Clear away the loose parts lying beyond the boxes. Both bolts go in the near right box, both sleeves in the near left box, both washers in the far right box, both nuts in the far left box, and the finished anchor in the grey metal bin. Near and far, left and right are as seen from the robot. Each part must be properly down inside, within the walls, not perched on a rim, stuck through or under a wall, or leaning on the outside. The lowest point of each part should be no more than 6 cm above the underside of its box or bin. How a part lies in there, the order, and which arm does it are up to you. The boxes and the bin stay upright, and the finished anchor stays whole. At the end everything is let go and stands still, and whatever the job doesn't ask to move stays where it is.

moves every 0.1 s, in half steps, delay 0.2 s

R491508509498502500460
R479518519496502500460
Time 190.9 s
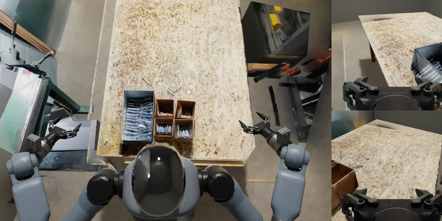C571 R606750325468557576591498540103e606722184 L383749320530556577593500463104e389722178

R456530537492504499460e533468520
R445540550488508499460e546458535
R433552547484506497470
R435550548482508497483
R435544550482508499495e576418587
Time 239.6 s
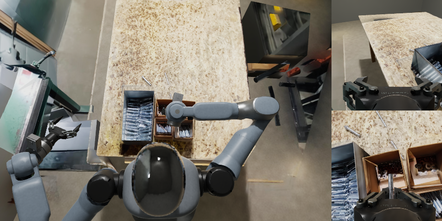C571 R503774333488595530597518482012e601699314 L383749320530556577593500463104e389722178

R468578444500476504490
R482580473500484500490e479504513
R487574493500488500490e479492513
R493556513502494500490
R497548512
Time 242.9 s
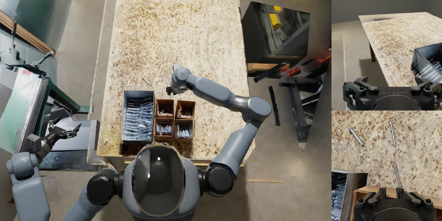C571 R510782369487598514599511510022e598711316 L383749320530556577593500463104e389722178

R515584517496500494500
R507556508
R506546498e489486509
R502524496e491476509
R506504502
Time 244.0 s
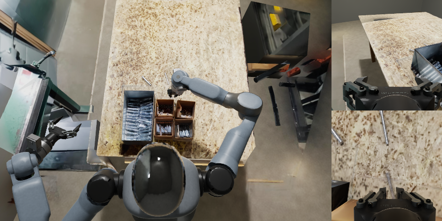C571 R513806374490599510599509510022e593709320 L383749320530556577593500463104e389722178

R502538494e485478511
R504522502
R502512504
R502510502500500500492e490482507
R502512498500498500492e489476509
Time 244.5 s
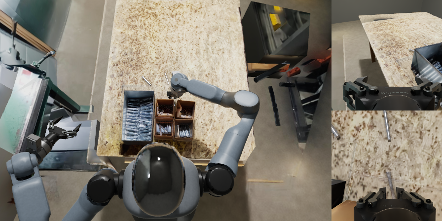C571 R512813374490599509599509513022e590707321 L383749320530556577593500463104e389722178

R504506500500498498480
R502506498500500498484
R500504498500500500489
R502504498500500500489
R502504498498500500490
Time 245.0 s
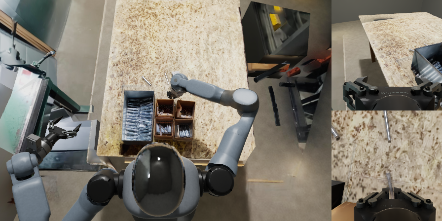C571 R512814374490599509599509513011e589704322 L383749320530556577593500463104e389722178

R502504496
R504504498
R502504498
R502504498
R502504498
R500500504500492498490
R499496508500484498490
R497486514500488500490
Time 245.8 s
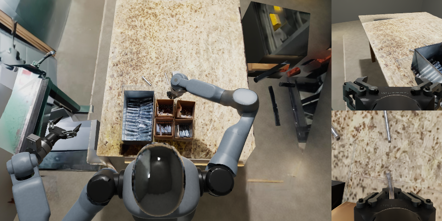C571 R512814374490599508598509515011e589704322 L383749320530556577593500463104e389722178

R495476520e485462509
R495456520e486450507
R497440520
R497408518504496500490
R499380516504494500490
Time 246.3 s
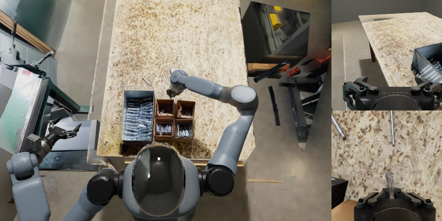C571 R511809376490599507597509521010e586696323 L383749320530556577593500463104e389722178

R500360504506490502490
R511360487508486499490e459296451
R524384446508486497490e514368435
R526406414508486495490e561428428
R520438378504482500490
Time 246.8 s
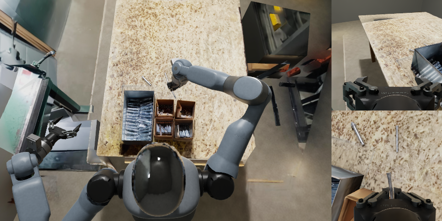C571 R512780374488599509595509529010e582663317 L383749320530556577593500463104e389722178

R515454367504480502490
R521476360506480500490e555456420
R523490360506482500490e547458421
R523506358504482500490
R523518362504482502490
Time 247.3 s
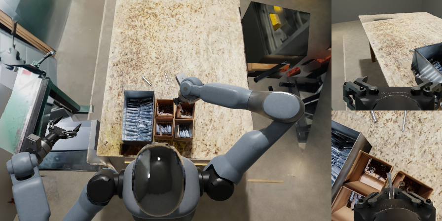C571 R519768344488598513590506542010e597651299 L383749320530556577593500463104e389722178

R515540393504486500490
R509556423502490500490e500502502
R505582458500490500490e479516542
R503602482500492500490
R499600490
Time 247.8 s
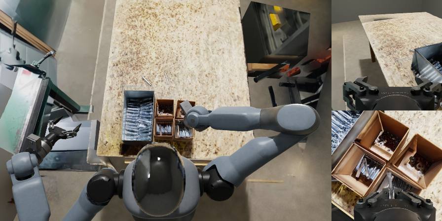C571 R524778320486598516585504553010e605652292 L383749320530556577593500463104e389722178

R500590494
R500570500
R500556498
R496540502
R498532502
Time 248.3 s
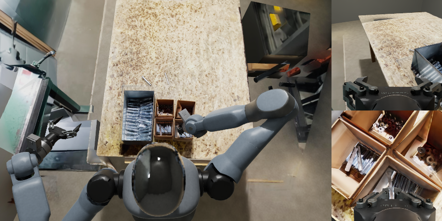C571 R524800318485598515583504555010e599663306 L383749320530556577593500463104e389722178

R498516504500500500514
R498506502500500500505
hold
hold
R498498504
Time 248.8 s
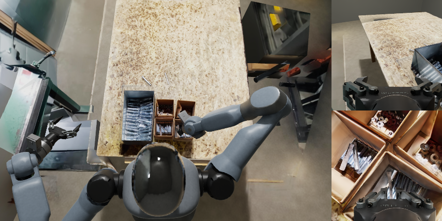C571 R524806318485598514584504555016e597668310 L383749320530556577593500463104e389722178

R498498504
R498498504
hold
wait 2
R500478500
R502456498
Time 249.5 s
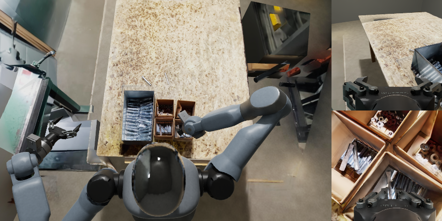C571 R524806318485598514584504555015e597667309 L383749320530556577593500463104e389722178

R498416502502498502500
R497386508504496504500
R475382542508496505511
R460394565510496505511
R444420598512496505507
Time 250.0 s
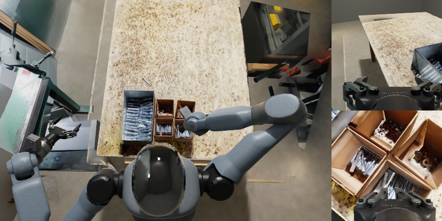C571 R524788319484598515583505556016e601657300 L383749320530556577593500463104e389722178

R433440615510496505500
R428460623510494505500
R426474625510494505500
R426486625510496505500e425496551
R426490627511496507500e421500549
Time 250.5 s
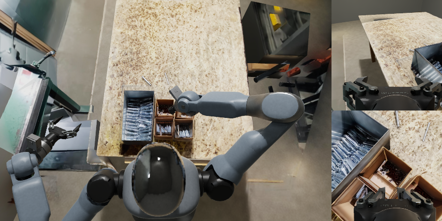C571 R508771344479595522579503561025e593649301 L383749320530556577593500463104e389722178

R428500627511496507500
R430510627510496505500
R428526621510496505500
R430538621511496507500
R435560613508496505500
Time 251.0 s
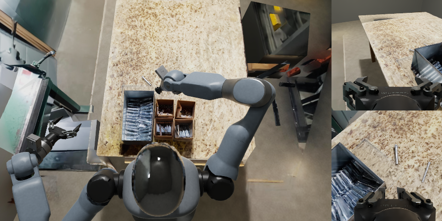C571 R488771375472591530575502566025e574654315 L383749320530556577593500463104e389722178

R441574608508498505500e429584553
R450590590506498506500
R463602577506498504500
R476596556
R484584537502500502500e481592519
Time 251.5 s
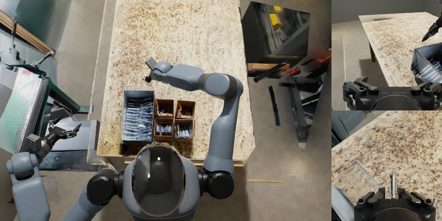C571 R472788401466587535572500570025e557673328 L383749320530556577593500463104e389722178

R492556527e501574512
R497544514
R499518510
R498508502
hold
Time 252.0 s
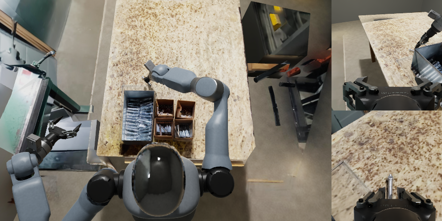C571 R468804408465586536572500570025e552690332 L383749320530556577593500463104e389722178

R500504498
R500504498
R500504498
hold
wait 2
R500512498500502500500
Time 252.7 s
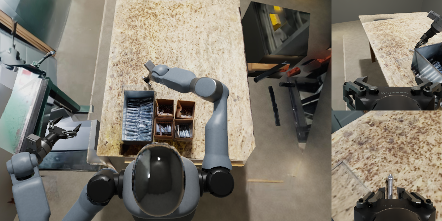C571 R468805409465586536572500570025e551691332 L383749320530556577593500463104e389722178

R500526498
R500534496500504500500
R500534500e506540502
R502526500e510536501
R502518500
R504506504500502500474
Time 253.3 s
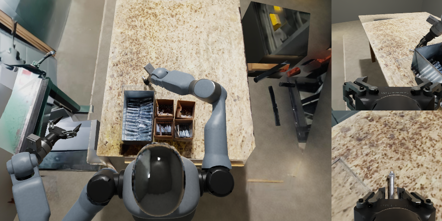C571 R467811408465586537573499569025e551696332 L383749320530556577593500463104e389722178

R504502504500502500474
R502500502500502500485
R502500502500502500489e508508499
R502500500500500500489e508508499
R502500502500500500489
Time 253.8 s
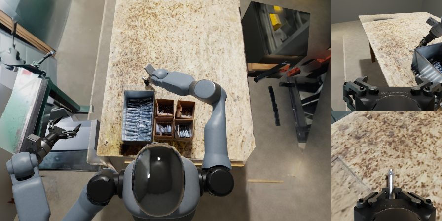C571 R468813408465586537573500568012e552699333 L383749320530556577593500463104e389722178

hold
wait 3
R499480492
R497460486
R492418476
R490390467
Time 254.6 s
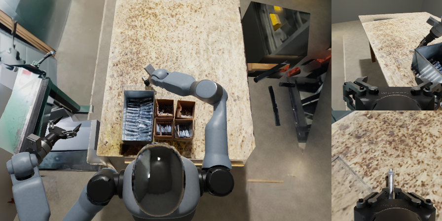C571 R468811407466586537573500568012e554697332 L383749320530556577593500463104e389722178

R487374459502500500490
R487374455500502500490e535424484
R484382439500504498490e527426480
R483388429500506498490
R475414401500506496490
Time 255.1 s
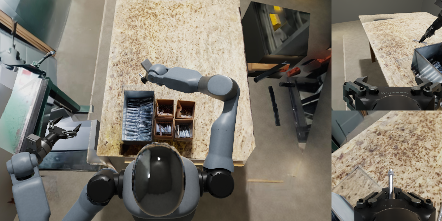C571 R467784398468587538576499565012e561681329 L383749320530556577593500463104e389722178

R474436387502508496490
R471472372500506496490
R471494368500506496490
R478530387498504496490
R482550409498502496490e484560523
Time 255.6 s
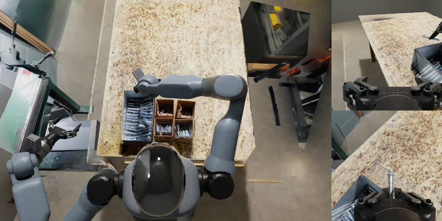C571 R461768372474588541582498557012e562668326 L383749320530556577593500463104e389722178

R492582444498504496490e488598533
R489602461496504498490
R499596482
R500580494e495584514
R502562500e507582512
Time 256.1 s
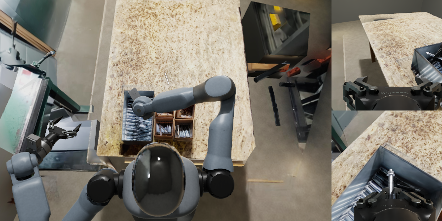C571 R458785356478589541584496554012e556681330 L383749320530556577593500463104e389722178

R502554496
R500536502
R500530502e504544502
R498518498500502500514e510544499
R500510498498502500507
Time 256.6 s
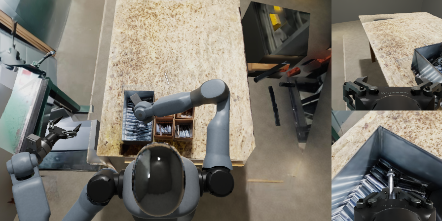C571 R458798356479589541584495554012e556695332 L383749320530556577593500463104e389722178

hold
hold
hold
hold
R500478500
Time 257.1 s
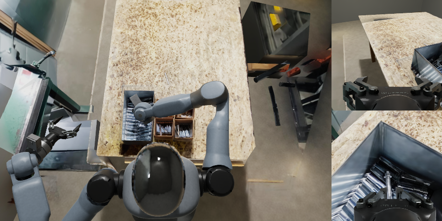C571 R458800355479589541584495554019e557699332 L383749320530556577593500463104e389722178

R500458500
R505416508502504500500
R509390511500506500500e528466494
R522388537500508502504e544468491
R540406553498510502500
R566432584498514500500
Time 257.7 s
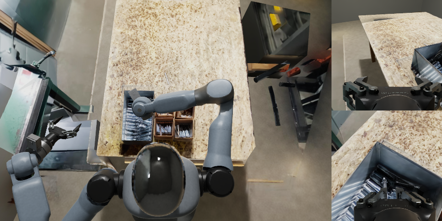C571 R460783357480589540586496551019e561693331 L383749320530556577593500463104e389722178

R577452603498516500500
R588480610494520500500
R586494611494520500500
R586518611496520500500
R585538607496520500500
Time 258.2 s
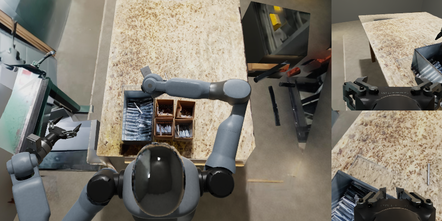C571 R477771379485591538592498540022e573688328 L383749320530556577593500463104e389722178

R582568593494520498500
R576582587494518498500e488520507
R561600568494516498500e477522510
R554602561496514498500
R535594540496510498500
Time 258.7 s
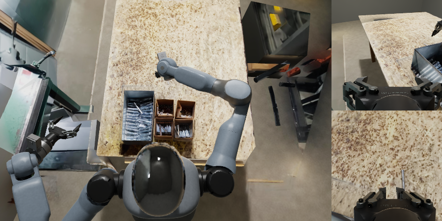C571 R497785403490593536597500525022e576693328 L383749320530556577593500463104e389722178

R530580528496508498500
R513554517e476508508
R511538511e478496505
R507514510
R500500506
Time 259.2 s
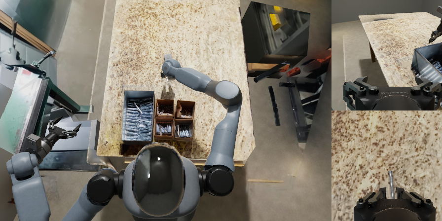C571 R504805411493594534598501519022e570701330 L383749320530556577593500463104e389722178

hold
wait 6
R500512500500502500500
R500524500
R500532496
R502534496e486504503
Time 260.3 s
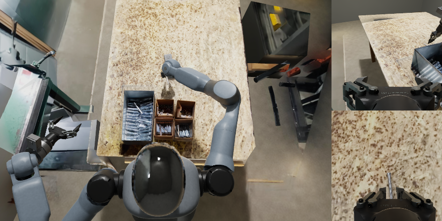C571 R504807413493594535598500518022e569701330 L383749320530556577593500463104e389722178

R502526498e486496503
R504516500
R502506502
R500506500
R500506498500500500478
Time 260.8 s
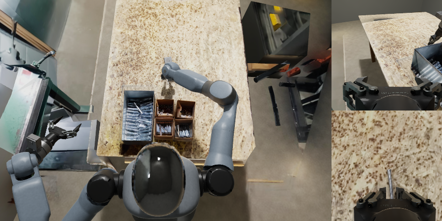C571 R504813412494594534598500518022e566702331 L383749320530556577593500463104e389722178

R500506496500500500478e492492503
R500506496500500500487e492490503
R500506494500500498491
R500506494498500500491
R500506494498500500491
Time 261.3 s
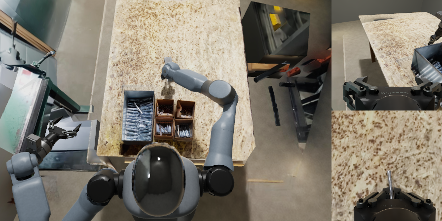C571 R504812413494593535598500518010e565700331 L383749320530556577593500463104e389722178

R500506496
R502506496
R502506496
R502506496
R502488496
R502470494
R505428480498498500491
R510394471
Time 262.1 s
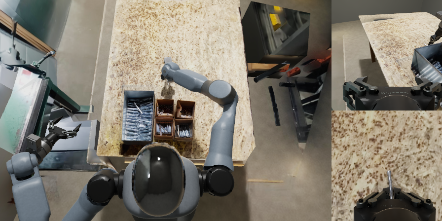C571 R504812412494594534598500518010e567699330 L383749320530556577593500463104e389722178

R510386445502496504491
R510398415498494504491
R515416393496494504491
R513424389498494504491
R516438381498492504491
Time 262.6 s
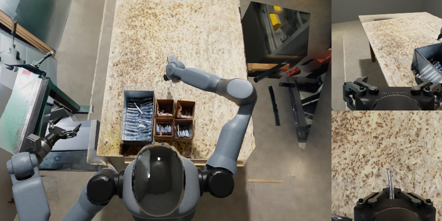C571 R508790397492595532598502519010e581684324 L383749320530556577593500463104e389722178

R516442379498492504491
R520450374496494504491
R518454373496492504491e574486437
R520460372496492504491e572494435
R519464370496494506491
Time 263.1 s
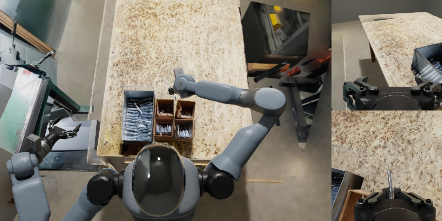C571 R514776366487595528597506524010e600675310 L383749320530556577593500463104e389722178

R521472370498494504491
R521478368498494504491
R519496370496494504491
R522510378496494502491
R516534411
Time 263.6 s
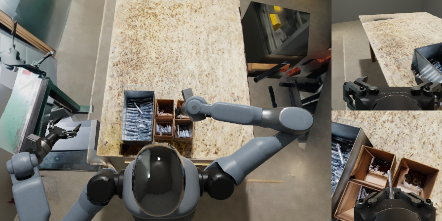C571 R519770333481595524595512528010e616676294 L383749320530556577593500463104e389722178

R510554441500496502491
R504584466
R501604482494500502491
R501598490
R506586498
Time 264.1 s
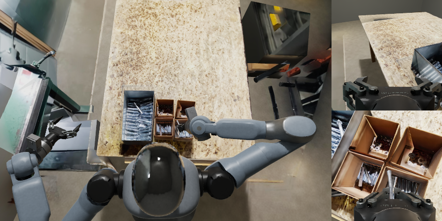C571 R522783318479595523594514532010e622683288 L383749320530556577593500463104e389722178

R502566500
R504556498
R502540502
R502534500
R500518502502500500514
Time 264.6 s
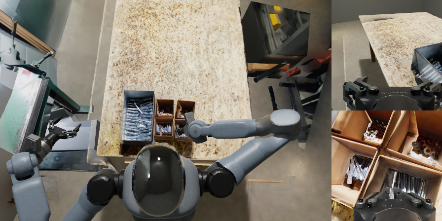C571 R522802317478595521594514531010e619691295 L383749320530556577593500463104e389722178

R502508502500500500506
hold
hold
hold
hold
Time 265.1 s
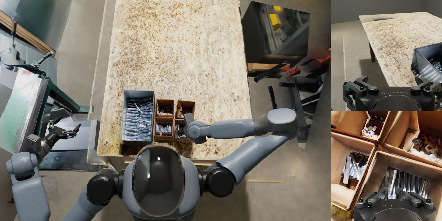C571 R522805317478595521594515531016e618693296 L383749320530556577593500463104e389722178

R504478500
R506456498
R508414495504500500500
R512382495508500499500
R513374517512498501540
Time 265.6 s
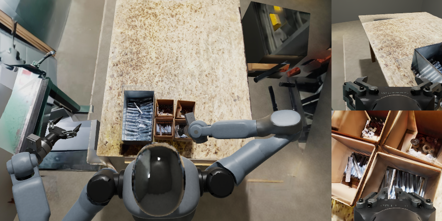C571 R524799316479596520594514531015e621690292 L383749320530556577593500463104e389722178

R518382537516498501540
R531406576518500501533
R537426600516500501514
R541450602512504501505
R540466592510504501500
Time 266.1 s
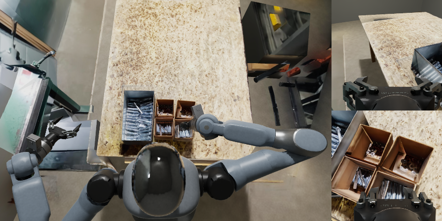C571 R529773324479593529594511534056e628684275 L383749320530556577593500463104e389722178

R530484562506502502500
R521492541
R511496517e498488496
R505498508e498488498
R502498504
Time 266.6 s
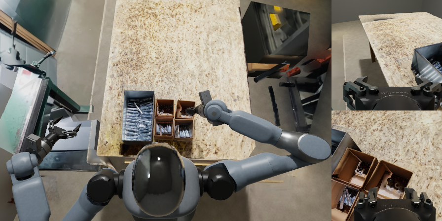C571 R537767340478591534594510533059e630684271 L383749320530556577593500463104e389722178

hold
hold
hold
hold
hold
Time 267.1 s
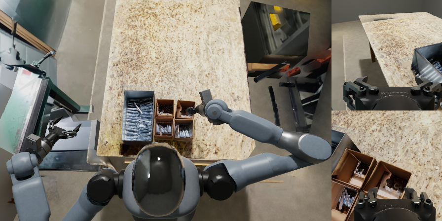C571 R537767341478591534594510533059e630683270 L383749320530556577593500463104e389722178

hold
hold
hold
hold
hold
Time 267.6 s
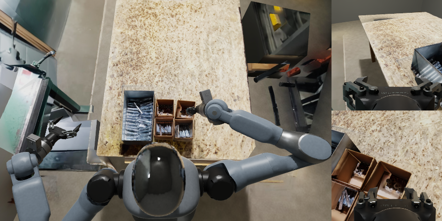C571 R537767341478591535594510533059e630683270 L383749320530556577593500463104e389722178

hold
hold
hold
hold
hold
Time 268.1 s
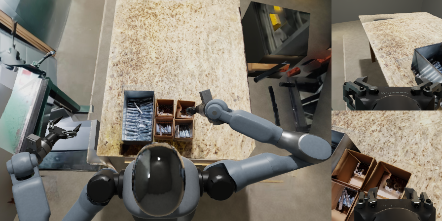C571 R537767341478591535594510533059e630683270 L383749320530556577593500463104e389722178

done
